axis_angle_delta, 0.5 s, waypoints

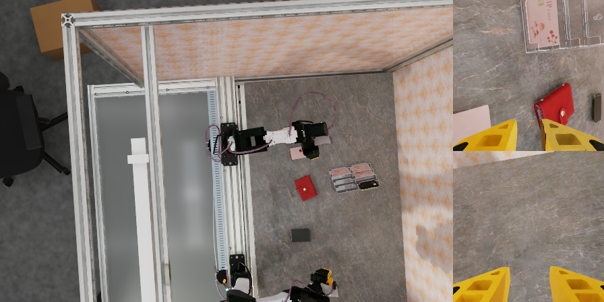R 388 -292 162, 76 27 -59, 15 -96 -25, 31. L 371 235 104, 42 -58 -69, 2 -76 65, 18. Camera -54 286 2000, 2 -1 -100, 100 -7 2

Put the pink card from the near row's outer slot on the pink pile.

right rotation: 0.18 0.89 -0.41 0.1; gripper: 3.2
left position: 11.4 -8.7 -0.6; rotation: 0.97 0.18 0.17 29.7; gripper: 1.9
